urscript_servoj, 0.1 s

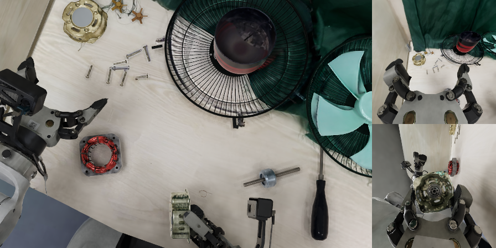R joints -104 -52 50 -97 18 -36 23, 205 -3 102, 43 90 8, -1 9 -100, 94. L joints 127 -78 -92 -135 80 -2 -14, 354 242 214, 95 -14 -27, -15 -99 -2, 120. Camera 236 4 926, 15 5 -99, 32 -95 0
servoj([-1.8076, -0.9013, 0.8680, -1.6985, 0.3150, -0.6267, 0.3997]) # right
rq_move(55) # right
servoj([2.2195, -1.3581, -1.6089, -2.3585, 1.3953, -0.0417, -0.2492]) # left
rq_move(0) # left

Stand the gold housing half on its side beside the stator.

servoj([-1.8545, -0.8745, 0.8600, -1.8070, 0.4732, -0.4392, 0.3778]) # right
rq_move(141) # right
